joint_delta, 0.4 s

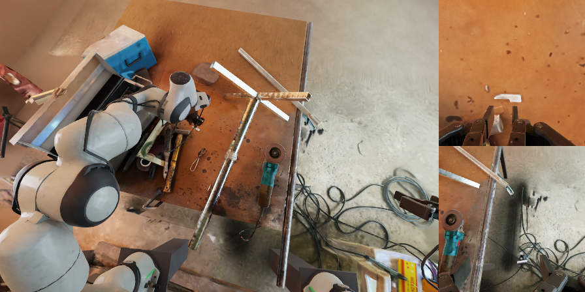R joints -6 -65 -8 -162 0 125 -9, 348 -445 413, 50 2 -87, -4 -100 -4, 88. L joints 3 45 -20 -90 19 130 -2, 679 238 61, -1 2 -100, -37 -93 -1, 27. Camera 266 43 934, 33 5 -94, 9 -100 -3

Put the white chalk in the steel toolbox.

L495505501500501516499501
